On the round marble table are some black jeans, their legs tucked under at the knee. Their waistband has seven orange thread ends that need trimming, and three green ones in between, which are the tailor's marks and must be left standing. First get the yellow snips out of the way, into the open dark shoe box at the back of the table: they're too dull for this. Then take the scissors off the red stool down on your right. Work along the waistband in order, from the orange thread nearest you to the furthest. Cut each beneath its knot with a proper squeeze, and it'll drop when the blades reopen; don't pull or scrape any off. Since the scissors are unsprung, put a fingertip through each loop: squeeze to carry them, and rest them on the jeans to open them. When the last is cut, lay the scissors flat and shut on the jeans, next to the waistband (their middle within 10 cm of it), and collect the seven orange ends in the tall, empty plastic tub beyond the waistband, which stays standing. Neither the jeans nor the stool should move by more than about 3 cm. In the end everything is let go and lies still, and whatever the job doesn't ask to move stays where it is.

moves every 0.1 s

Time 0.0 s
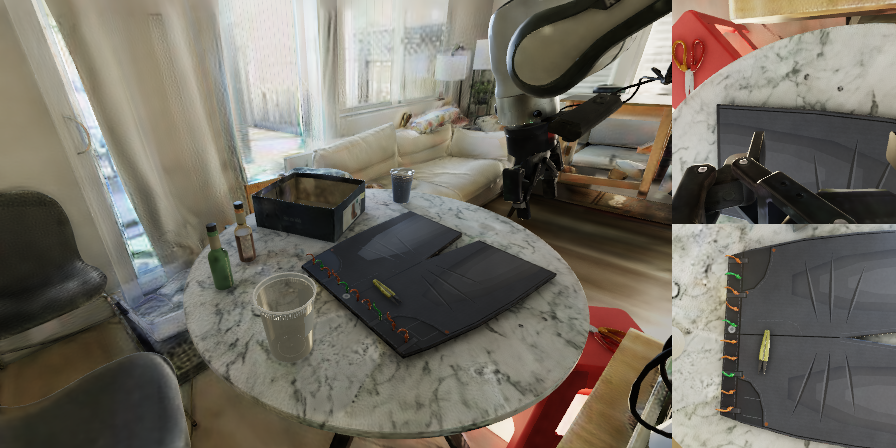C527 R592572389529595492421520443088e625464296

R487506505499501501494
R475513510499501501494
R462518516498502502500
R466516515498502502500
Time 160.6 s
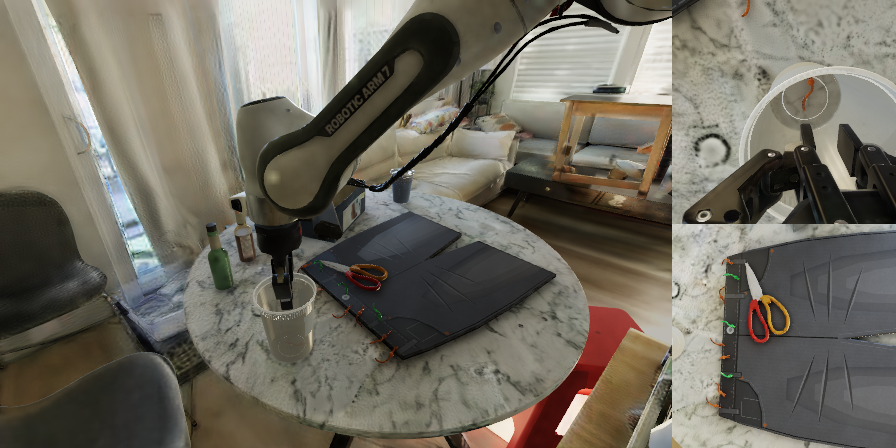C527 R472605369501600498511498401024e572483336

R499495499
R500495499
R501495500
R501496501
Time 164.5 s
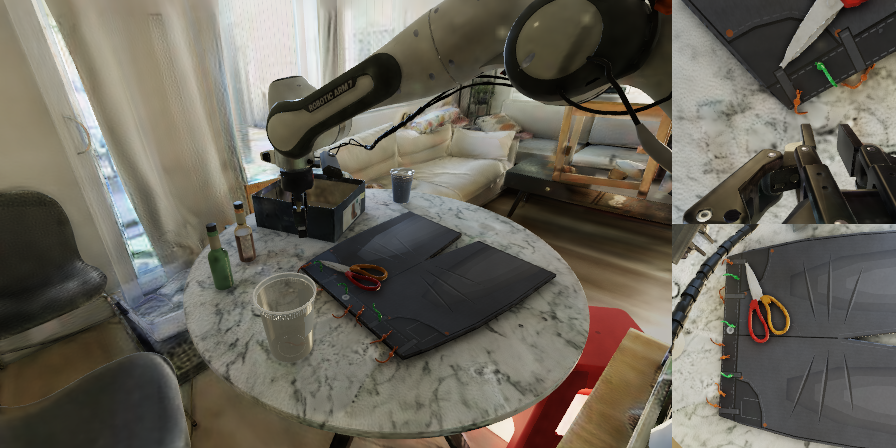C527 R475603429502600501508500400024e566506357

R492542513498498502500
R492543511499498502500
R492544510500498502500
R493541509500498502500
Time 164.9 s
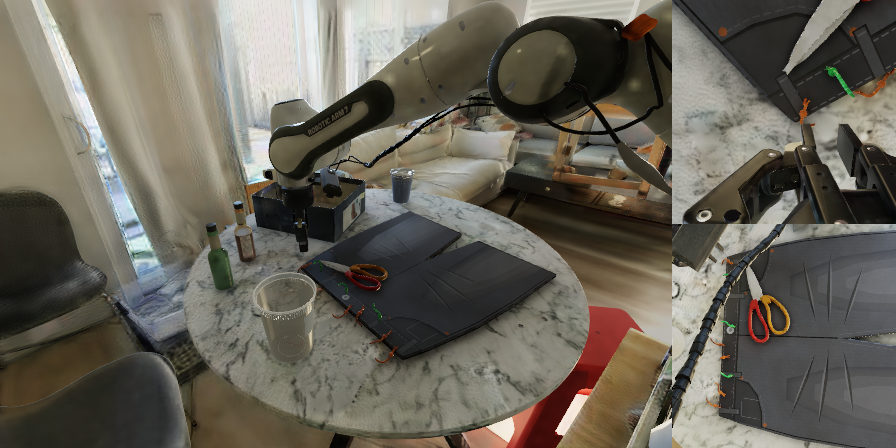C527 R474613430502600500508500400024e564512359

R493537508500498502500
R494531508500498502500
R494524508
R494521508
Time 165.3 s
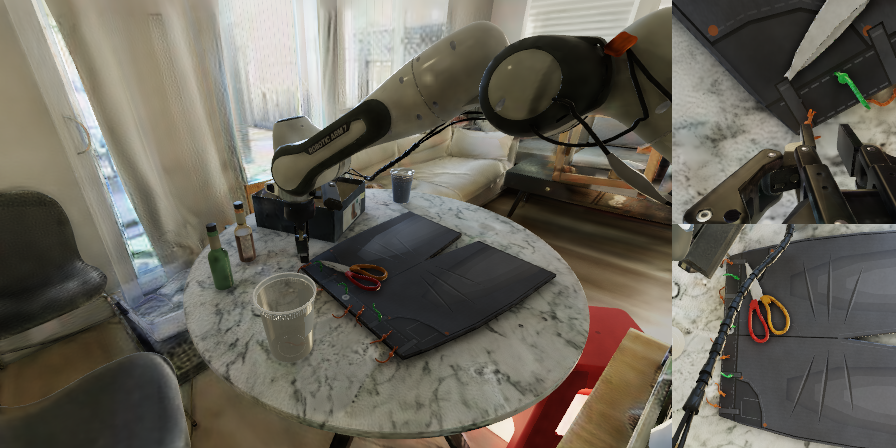C527 R474621430502600500508499400024e563516361

R495518507
R495516507
R495516506
R496516506
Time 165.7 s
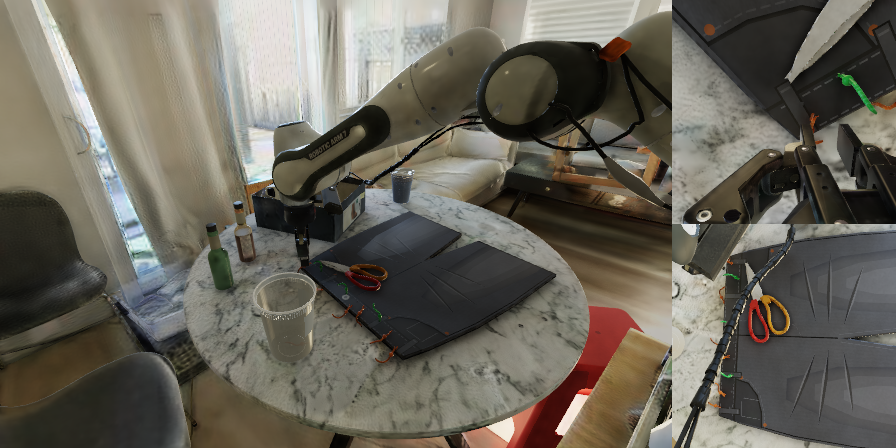C527 R474623430502600500508499400024e563517361

R496516506
R496516506
R496516506
R496515506
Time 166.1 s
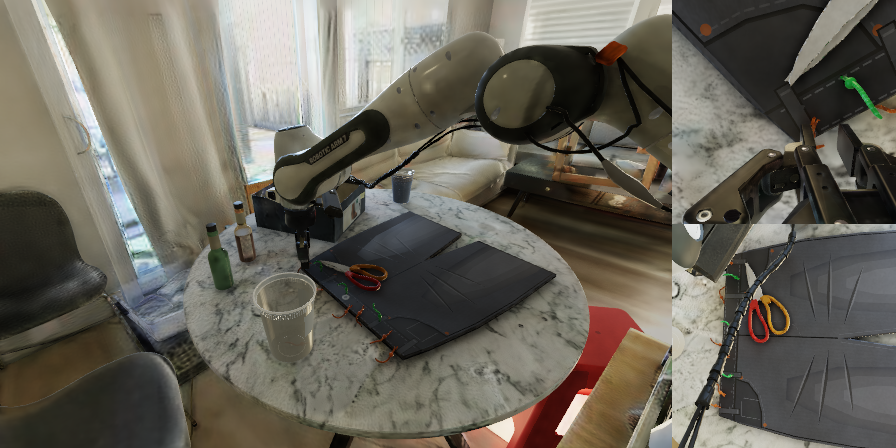C527 R474625430502600500509499400024e563518361

R496513506
R496511506
R495510506
R495509506
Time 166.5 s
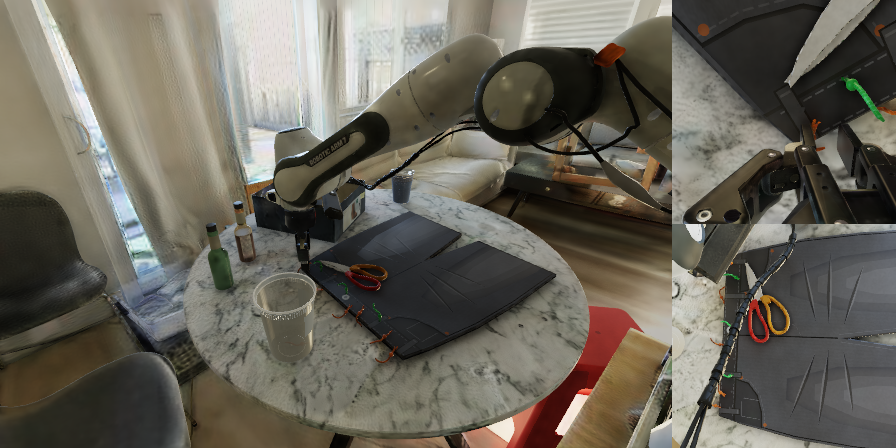C527 R474626430502600500509499400024e563519361

R495509506
R496508506
R497506504
R498503503
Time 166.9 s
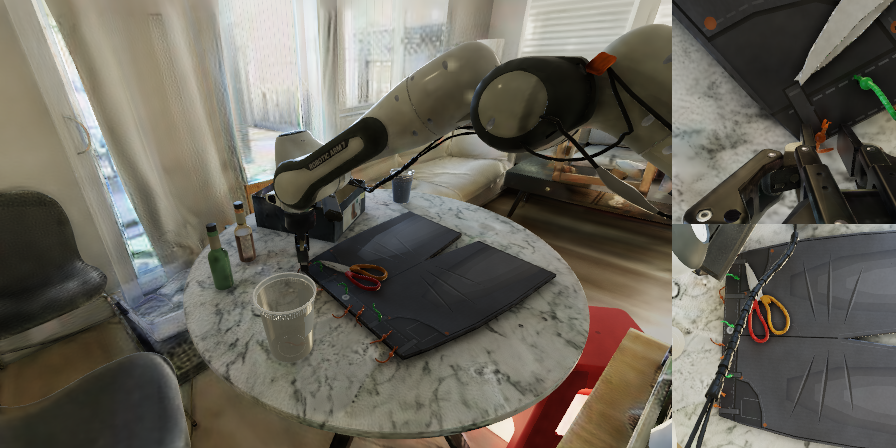C527 R473628431501600500510500401024e562521362

R499502501
R500502499
R500502498
R501502498
R501502498
R501502498
R501502498
R501502498
R501502498
R501502498
R501501498
R501500498
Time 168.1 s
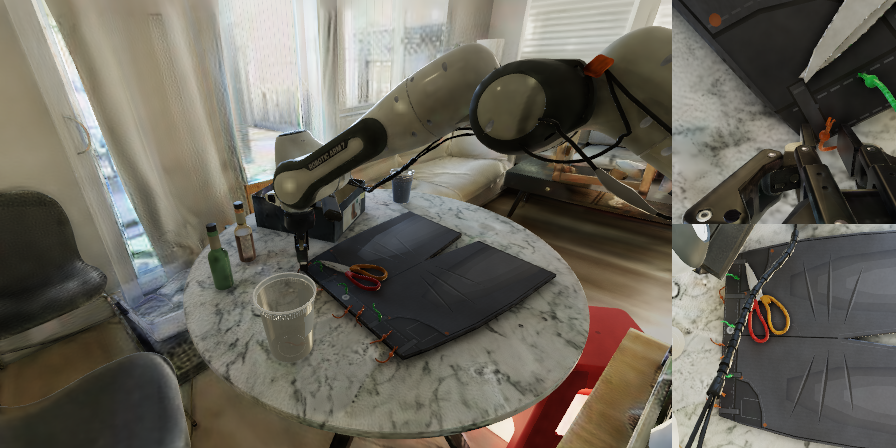C527 R473628432500600500510500401024e562521362

R501500498499500500476
R501500498499500500476
R501500499499500500479
R502500500500500500489
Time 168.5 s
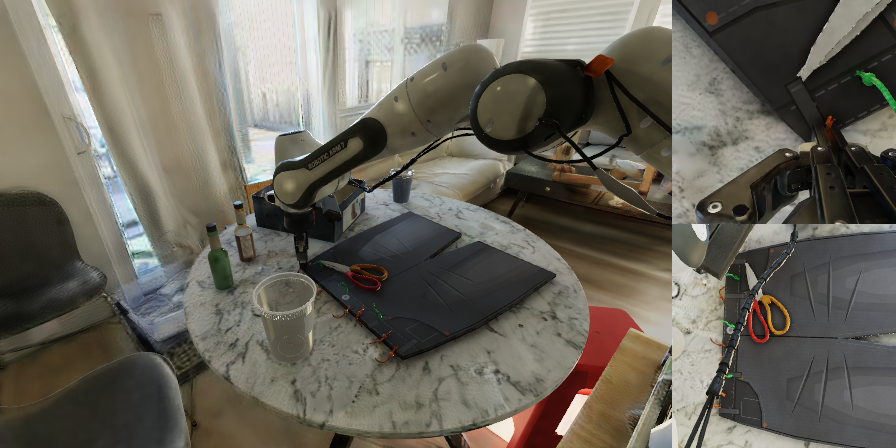C527 R473628431500600500510500401006e562521362

R502497499500500500494
R502497499500500500494
R502497499500500500494
R502497499
R502497499
R502497499
R502497499
R501495499
R500493498
R498487496
R495481494
R495458494
R496434496
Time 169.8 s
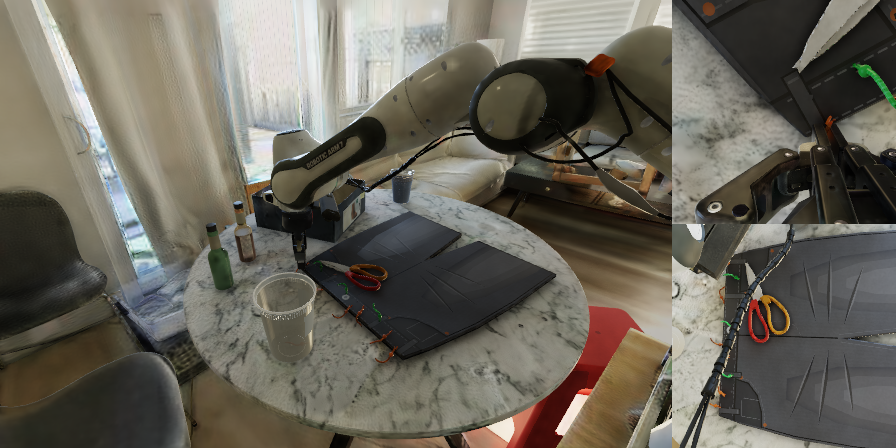C527 R471626431500600500511500401006e562520361

R499414497
R502426496
R504424494
R506429482499498499494
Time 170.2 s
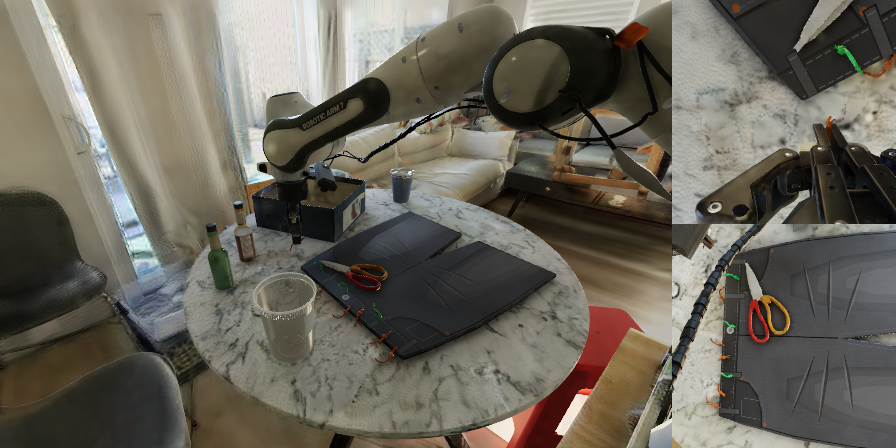C527 R470606431499600501510501401006e564512359

R506427470499496499494
R507441457499493499494
R510456448499491498494
R513470443499491497494
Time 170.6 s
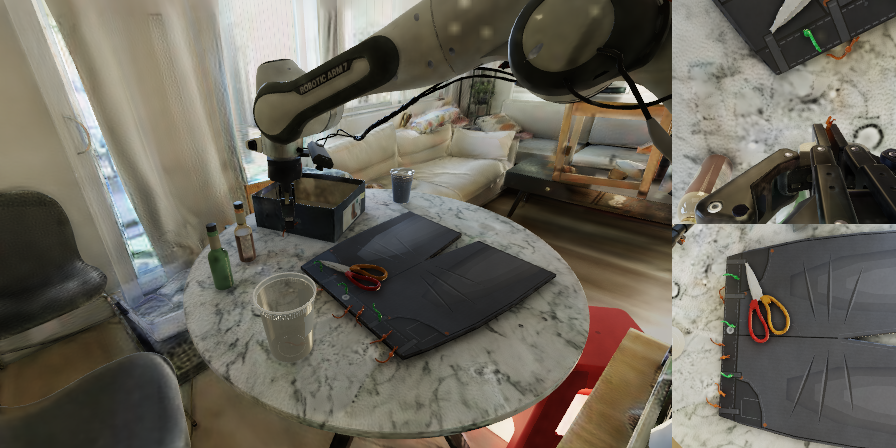C527 R468593421499600500516500401006e566503354

R515480456499493498494
R515484457500493499494
R514486457501492500494
R512486451501491500494
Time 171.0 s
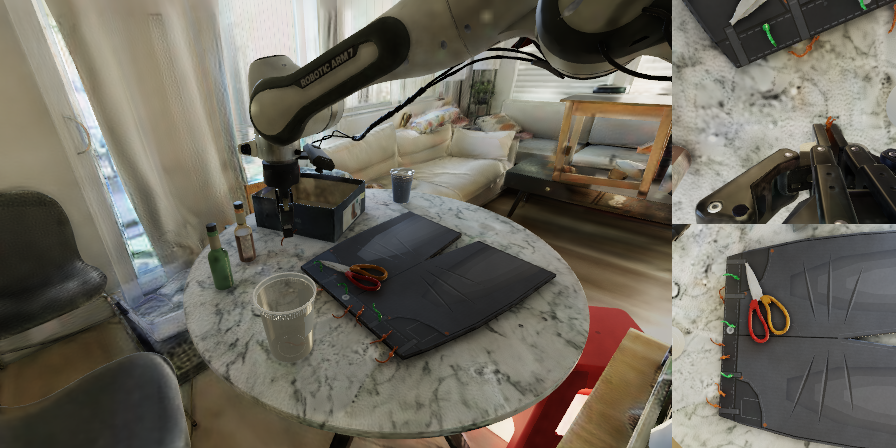C527 R469592409500600498524498403006e568496350

R512485459501493500494
R511484458502493500494
R511484456502492501494
R511485451502491501494
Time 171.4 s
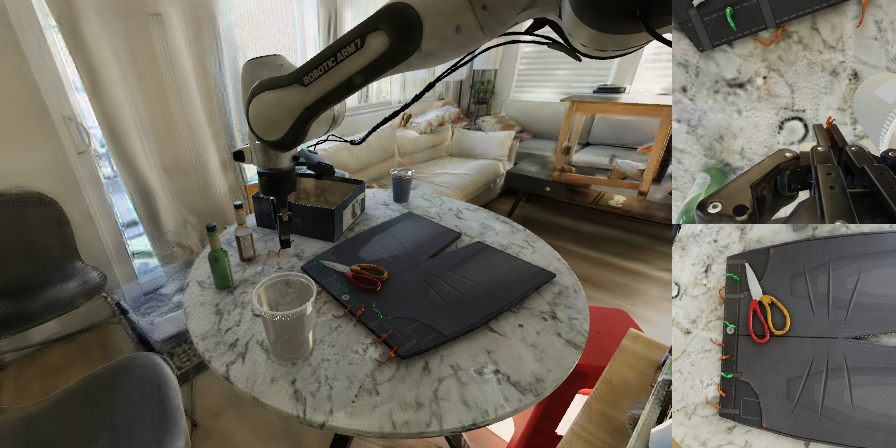C527 R469592397501600498530498405006e570490346

R511485461502493500494
R512485460502492500494
R511485458502492501494
R510486453503491501494
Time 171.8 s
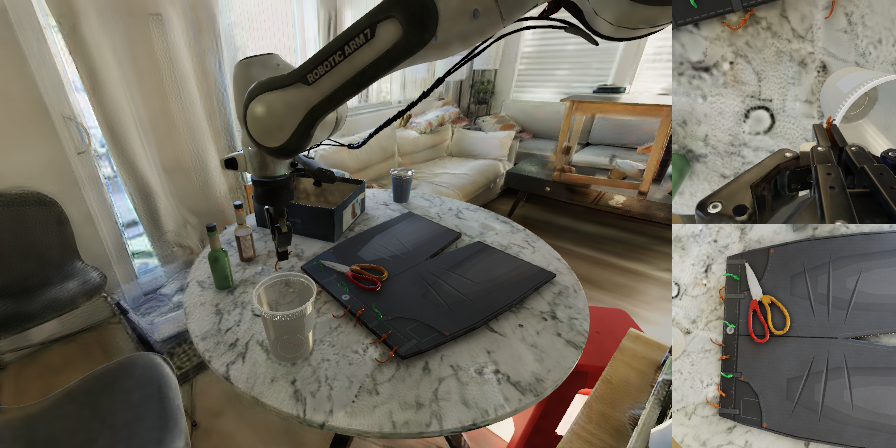C527 R469592385501600497537497407006e572486341

R510486462503493501494
R511494463503493501494
R511503464503493501494
R511509464502493501494
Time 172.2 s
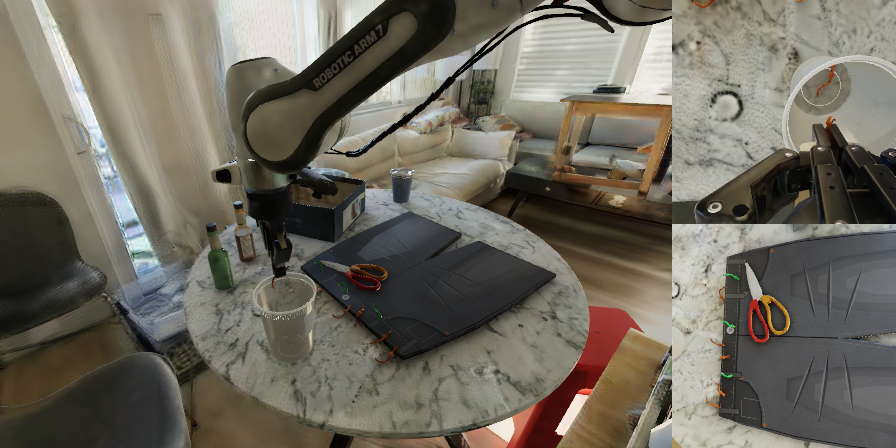C527 R469594374501600497543497410006e574483338

R510505474502494501494
R509506485503496501494
R508506495503497501494
R507507499504498501494
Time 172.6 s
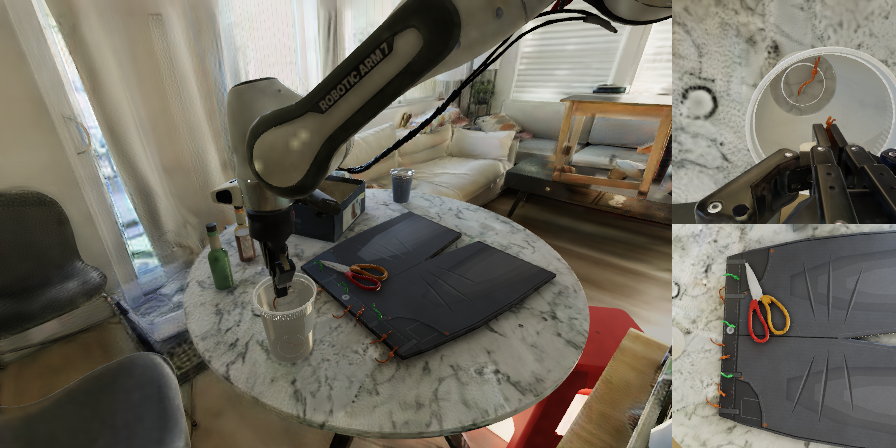C527 R470600368501600497546497411006e573483337

R505508501504498501494
R504508502504498500494
R503506502504498500494
R502504502504499501494
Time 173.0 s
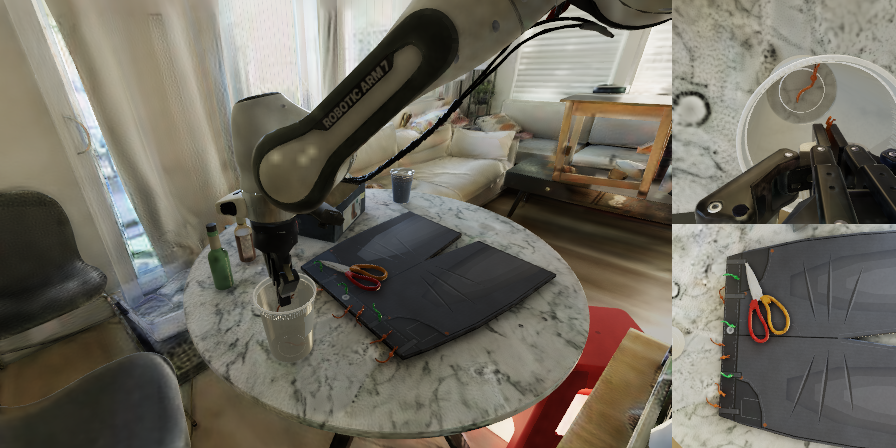C527 R471604368501600497547496412006e572484338

R501502502504499501494
R501501502504499501494
R501501502504499500494
R501499502504499500494
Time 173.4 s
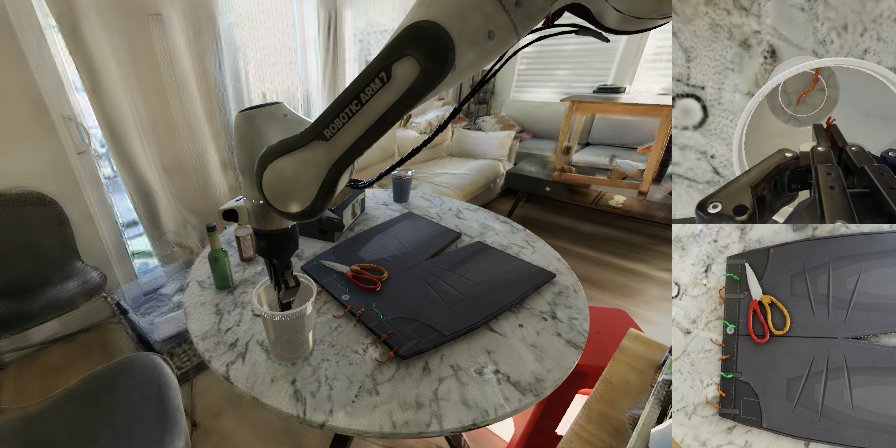C527 R472607368501600496547496412006e572485338

R501496502504499500518
R500494503504499501518
R500492503504499501516
R500492503504499501507
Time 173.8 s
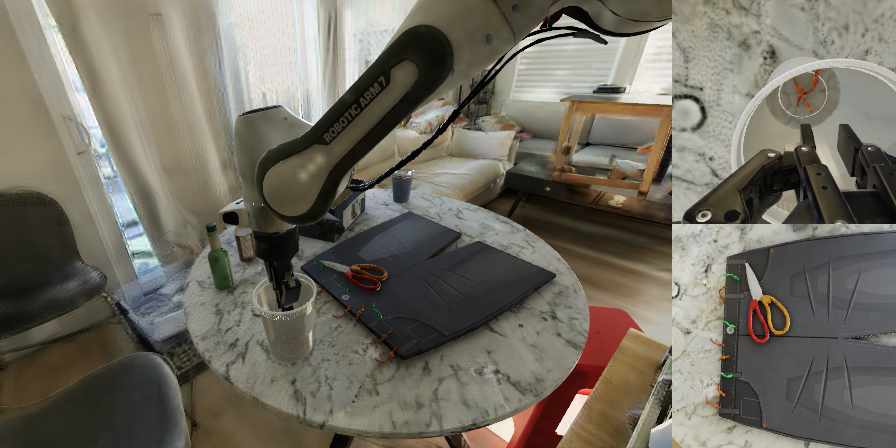C527 R471608368501600497547497412024e571485339

R501492503504499501500
R501492501503500500500
R502492500
R503493499
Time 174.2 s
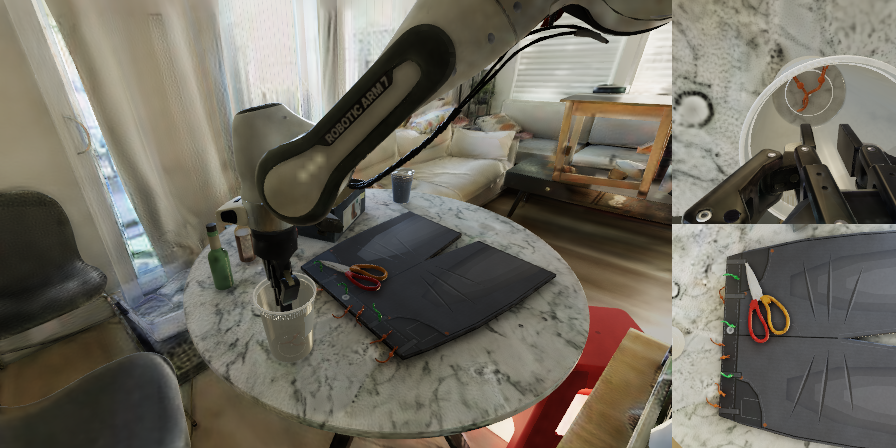C527 R471607369500600499548499412024e572485338

R504495499
R504498499
R504500499
R502501500
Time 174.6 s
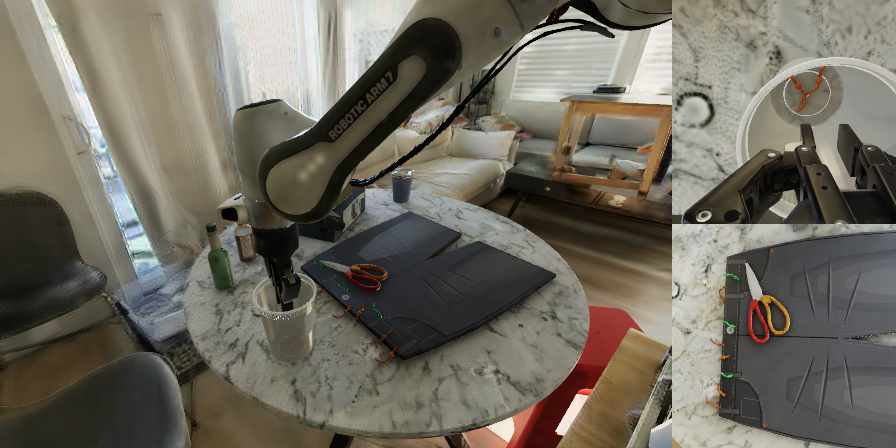C527 R472606368500600500547500412024e572484337

hold
hold
hold
R501480501
R502459502
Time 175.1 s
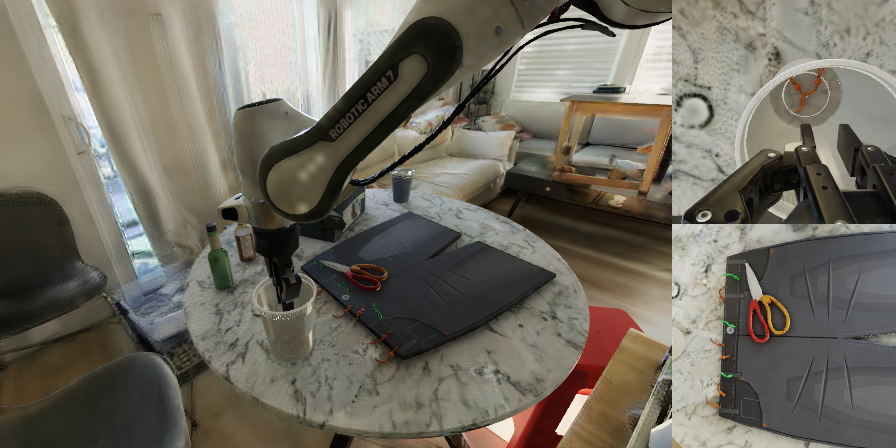C527 R472604368501600500547500412024e573483337

R514456508500501500500
R525460512499503501500
R530473511498503501500
R538488511497502500500
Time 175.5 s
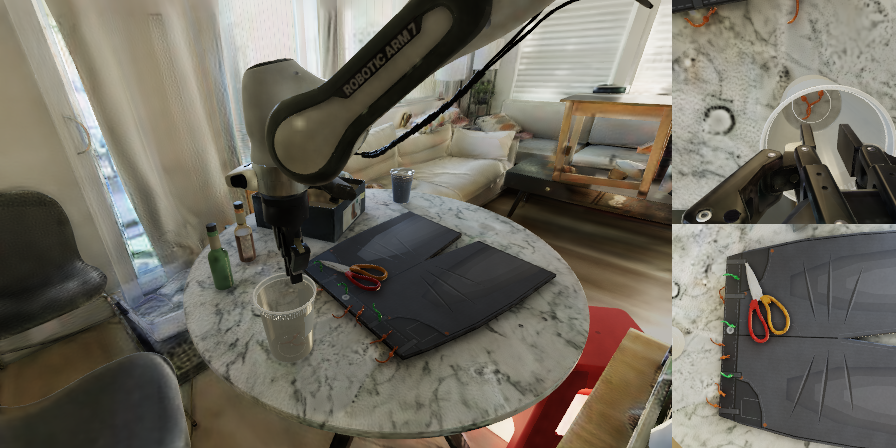C527 R478593374501600503544502410024e579478334

R542497511497502500500
R541501510496502501500
R541502512497502502506
R541502514498502503506
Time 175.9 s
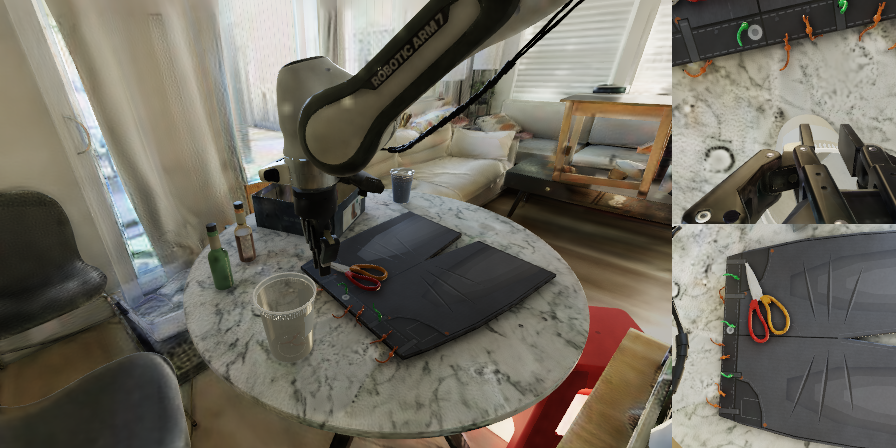C527 R491594379503600501540500408028e585474332

R538501514498502503500
R536508513498502503500
R534515513499502503500
R529519511499501504500
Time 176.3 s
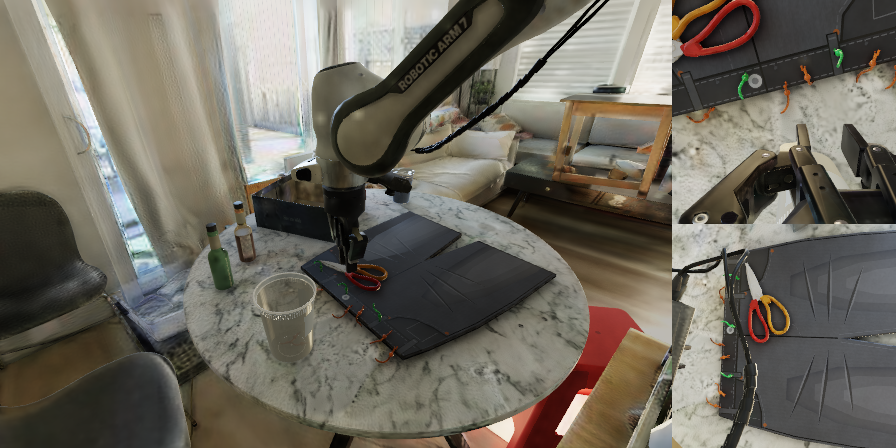C527 R503596384504600501536500407030e590472331

R520530507499500504500
R511537503498499504500
R504540501498499503500
R498545501498498503500
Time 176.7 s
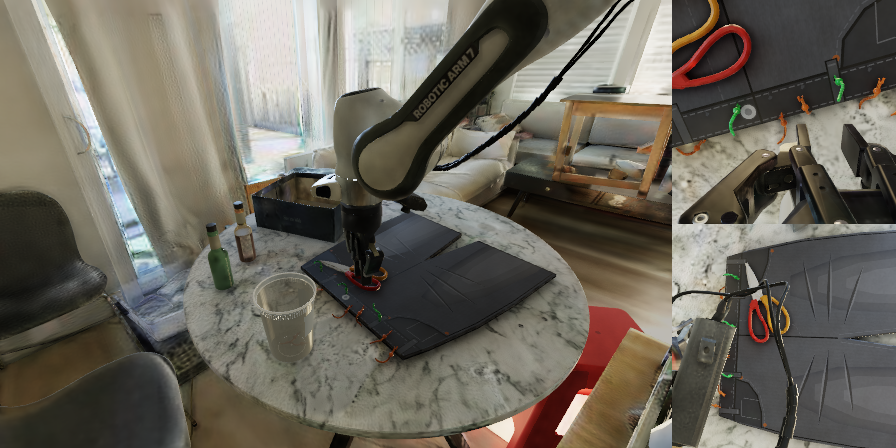C527 R509606385503600500534499406030e590472333

R494547503499498503500
R492546504500498502500
R491537503
R490531503
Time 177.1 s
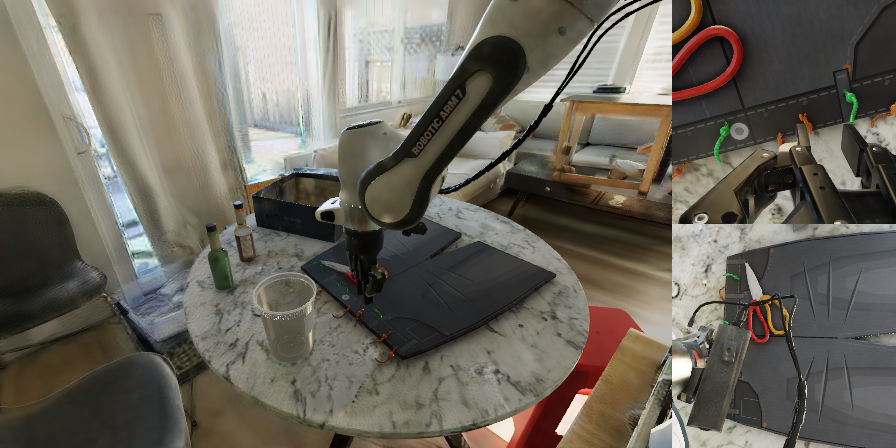C527 R510618385502600500535499406030e586476338

R489525502
R489519503
R490517503
R490516504
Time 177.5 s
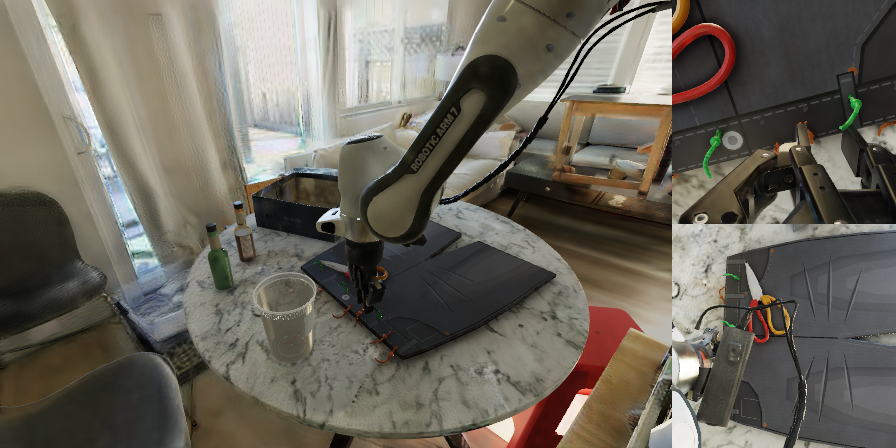C527 R510622384502600500535499406030e584478341

R490514504
R490514504
R490514503
R490513503
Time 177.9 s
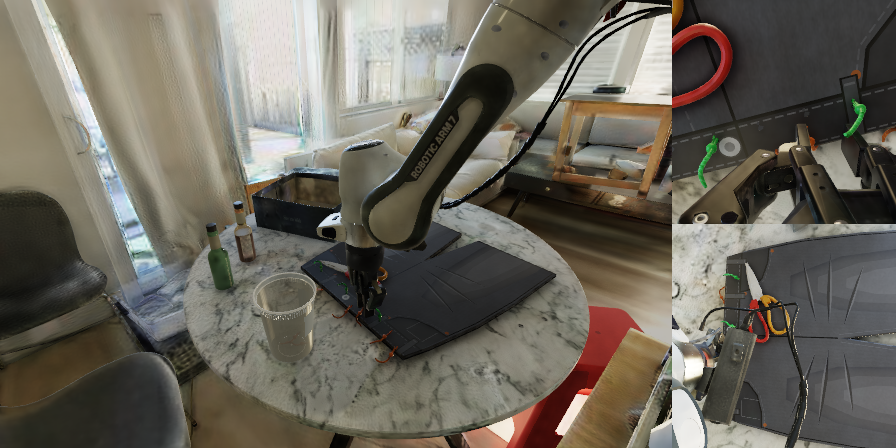C527 R510625384502600500535499406030e583479342

R490513504
R490512504
R490511504
R490509504
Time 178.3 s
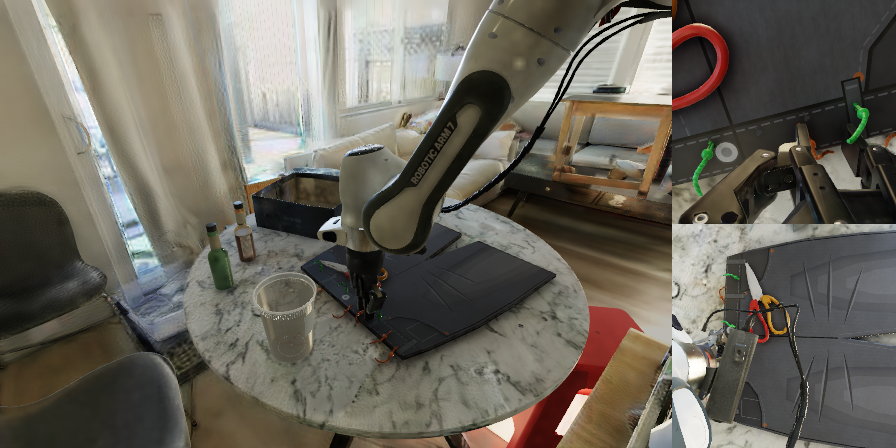C527 R511627384502600500535499406030e582480343

R489508504
R489506504
R489506504
R489506504
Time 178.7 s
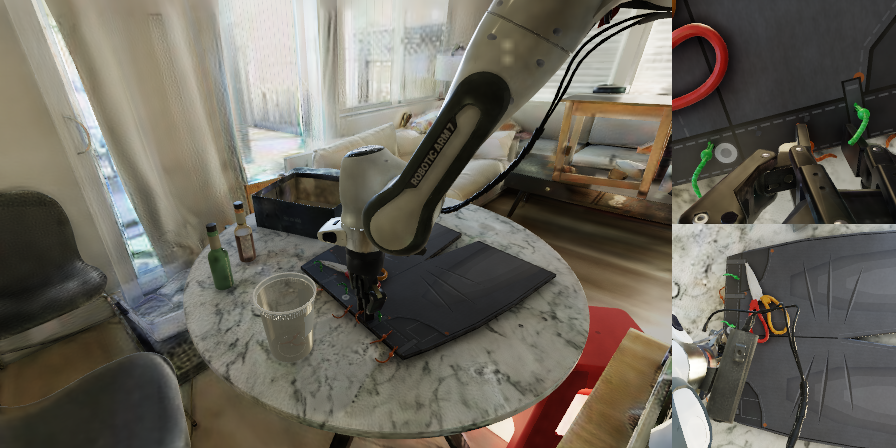C527 R510627384502600500535499406030e582481343

R489506504
R491506504
R494505503
R497503502
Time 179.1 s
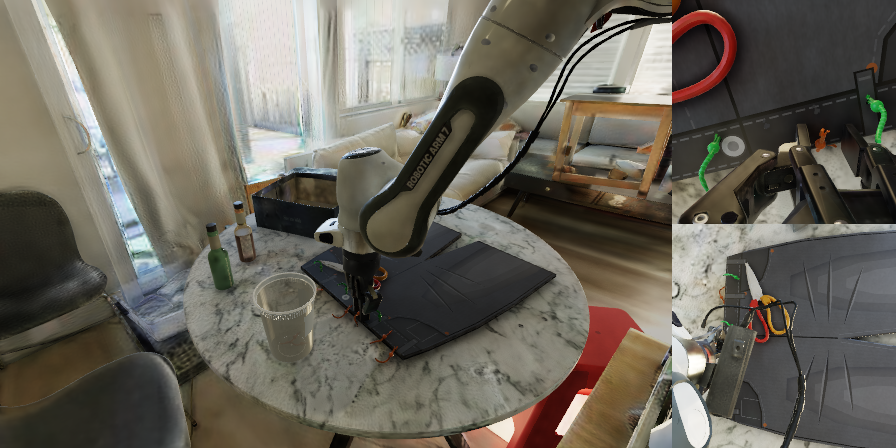C527 R508628385501600500535500406030e581482344

R500500500
hold
hold
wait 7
R501499500500500500470
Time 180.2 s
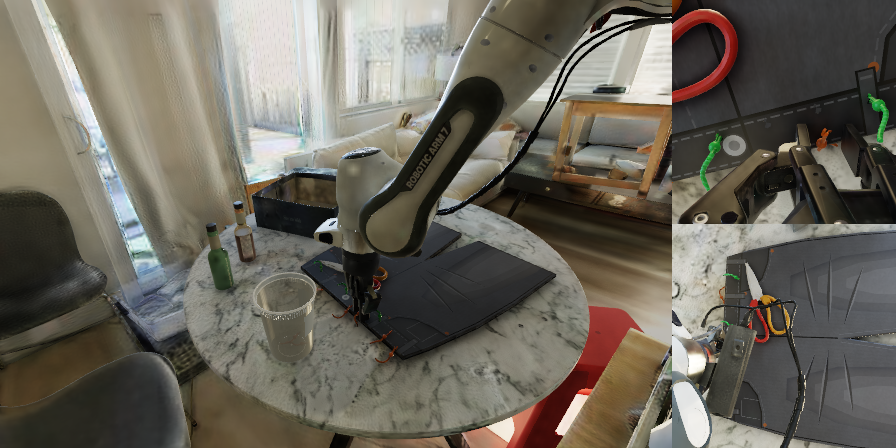C527 R508628385501600500535500406029e581482344

R501499500500500500470
R501500499500500500473
R502497498500500500483
R502497498500500500493
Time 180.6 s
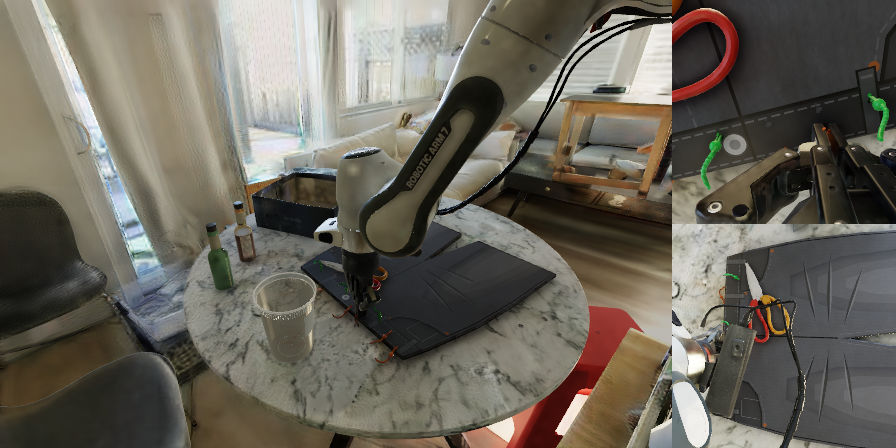C527 R508628385501600500535500406006e581482344

R502497498500500500494
R502497498500500500494
R502497498
R502497498
R502497498
R502497498
R501495498
R499493498
R496487496
R493483494
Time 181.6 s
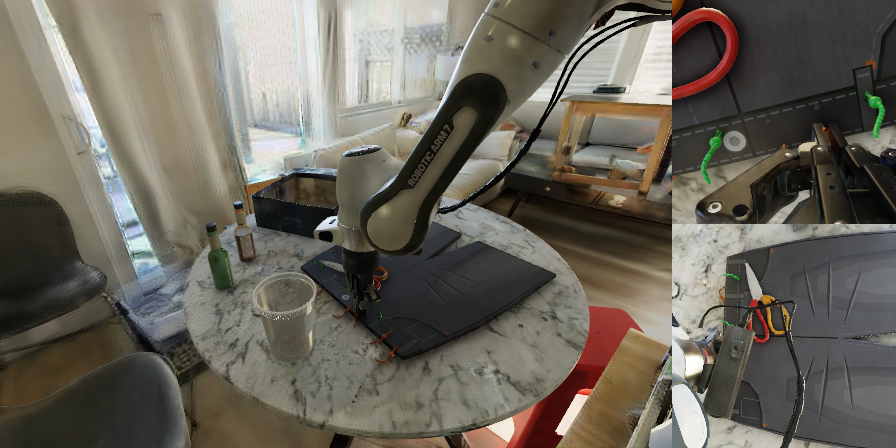C527 R507626385500600501536501407006e582480342

R494464494
R498447495
R501432496
R503424498
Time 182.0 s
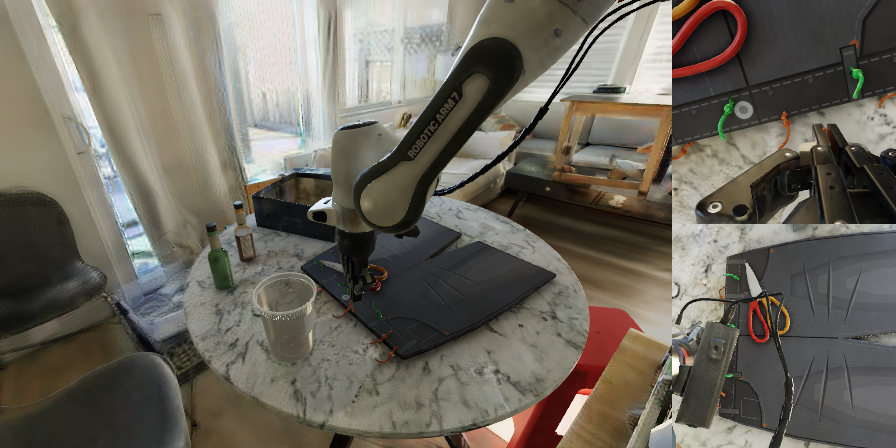C527 R505613384500600502534502406006e586476337

R499424495498502499494
R493427493498504499494
R480444487498508499494
R469460484497512499494
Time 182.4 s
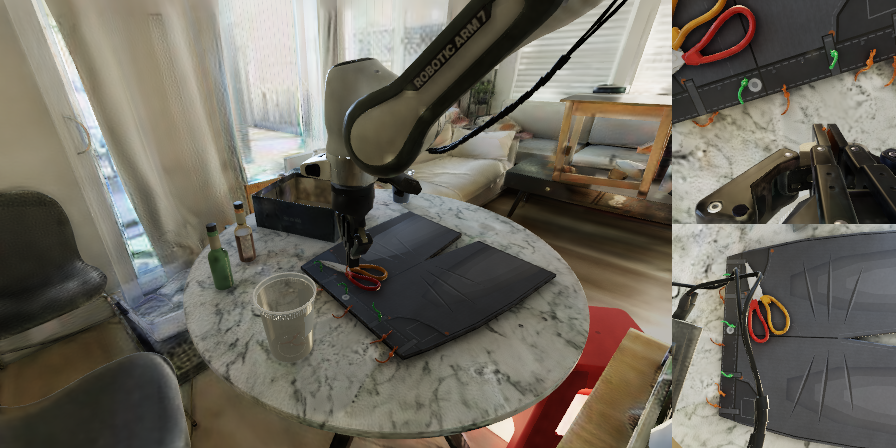C527 R503592382500600503529503404006e592470327

R466476483497514499494
R460489481496516499494
R455496481496518499494
R458501484496516499494
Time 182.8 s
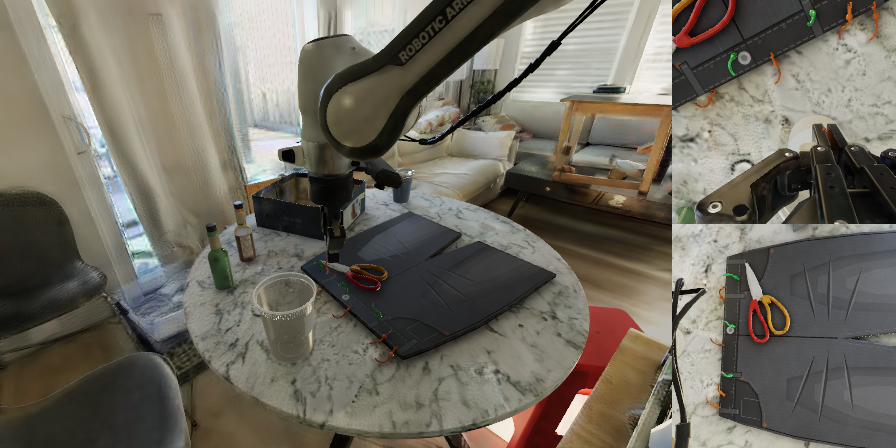C527 R493587376499600503514503401006e590470326

R455504485497517498494
R454505486497518498494
R458504490498516498494
R461515491498514498494
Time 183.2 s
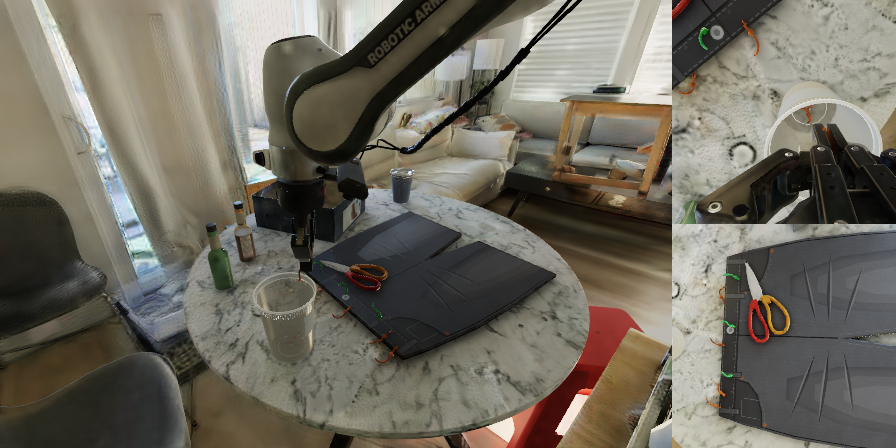C527 R481587370498600501497501400006e584473329

R465524494499513497494
R469530495499512497494
R476532499499508497494
R483531503499504498494
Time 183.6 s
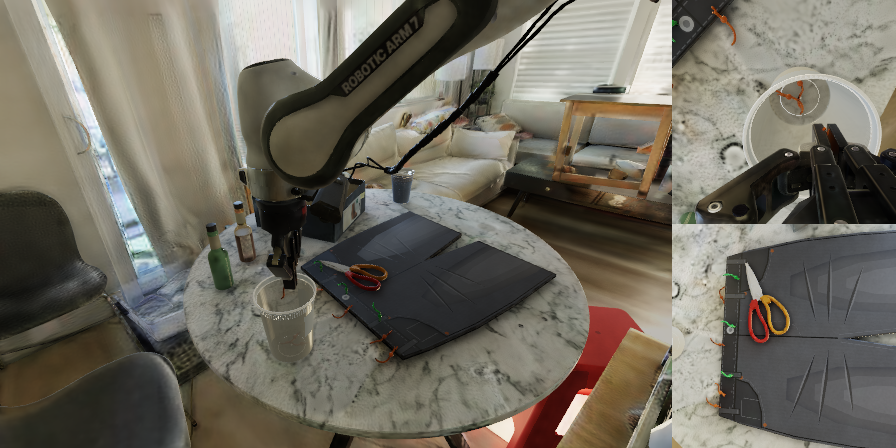C527 R475595367500600500487500401006e578478332

R488527507
R490522508
R491518508
R491515507
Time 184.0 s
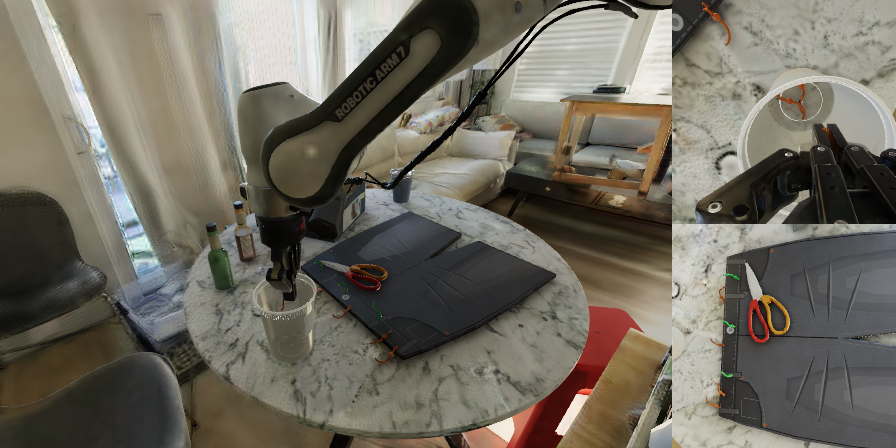C527 R475601367501600499486499401006e575480334

R491513506
R491513505
R492513505
R492513505
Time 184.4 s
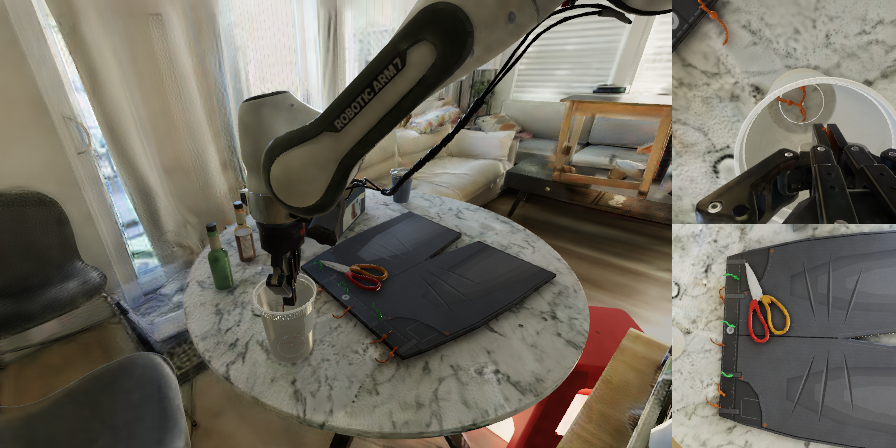C527 R474603367501600499486499401006e574481335

R492510506501501500518
R493508506501501500518
R493506506501501500516
R493505505501500500507
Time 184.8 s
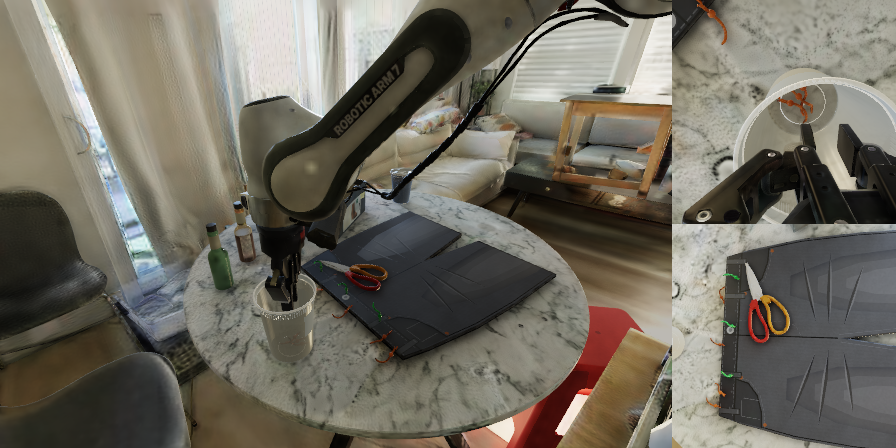C527 R474605367500600499485499401024e574482335

R493504505
R494504505
R494504504
R495503503
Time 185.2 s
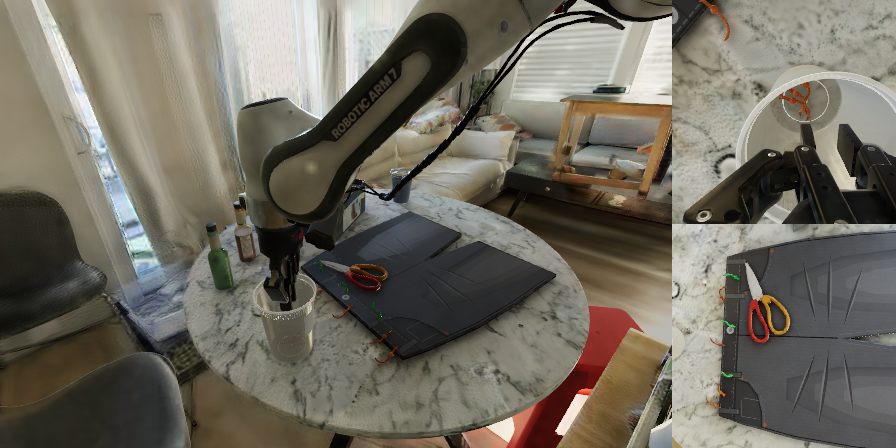C527 R473605368500600500485500401024e573483336

R497502502
R498501501
hold
hold
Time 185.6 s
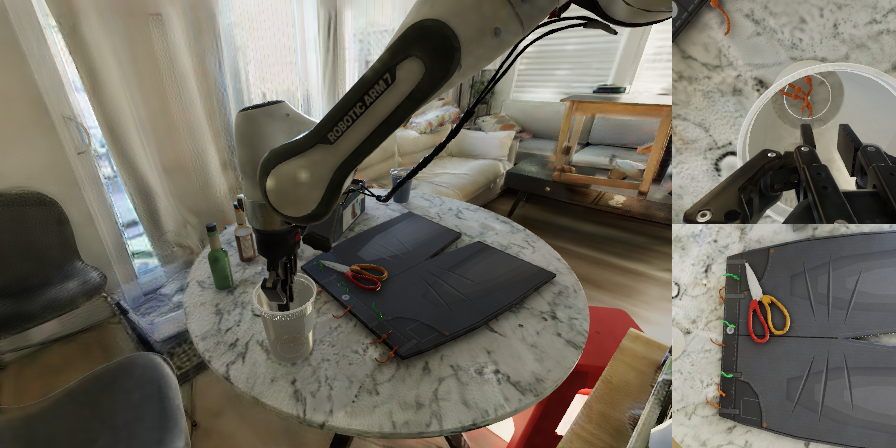C527 R472606369500600500485500401024e572483336

R502499500
R502499500
R502499500
R502499499
R502499499
R502499499
R502499499
R502499499
R502499499
R502499499
R502499499
R502499499
R504476499
R505454499
R519453499
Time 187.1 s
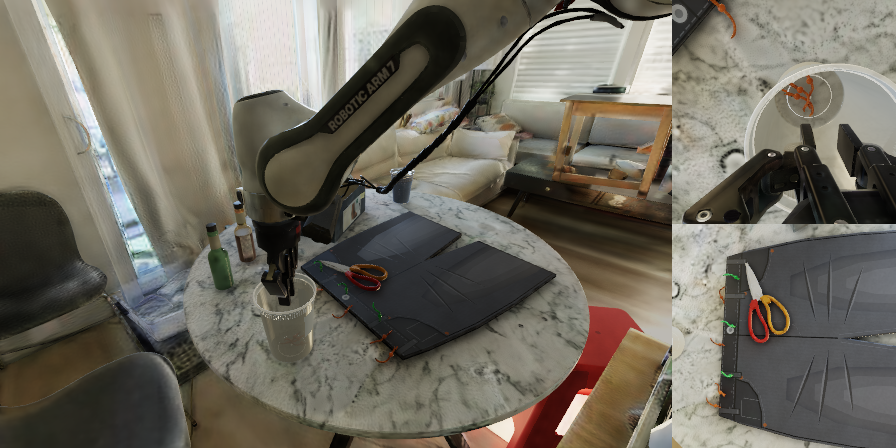C527 R473603369501600501485501401024e573482335

R531460498
R542475496
R551490495
R555498494
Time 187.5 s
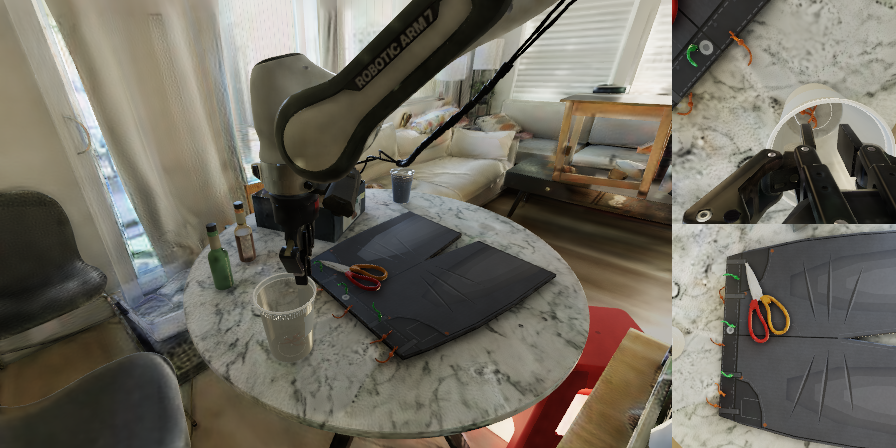C527 R483592370503600502484502401024e582475330

R555502494498499501500
R538501494498499503500
R537501495499499504500
R538500495499498504500
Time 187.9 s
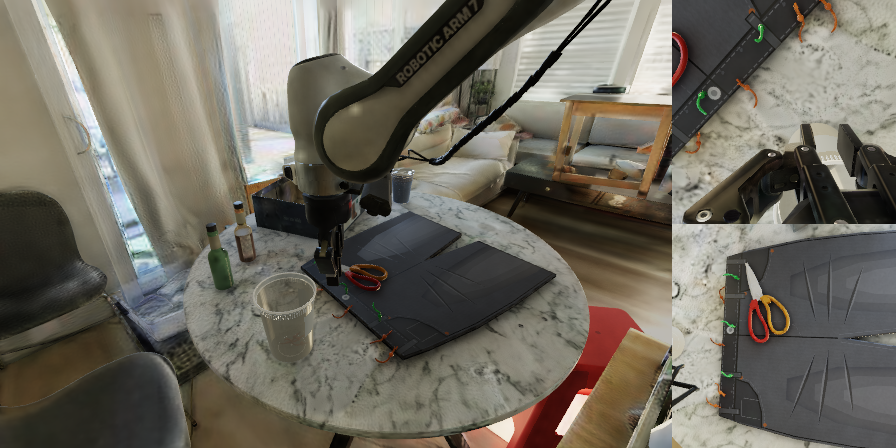C527 R496593369504600501483502401024e589470325

R545501496499498504500
R534500497499498504500
R535504498499499504500
R536509498499499504500
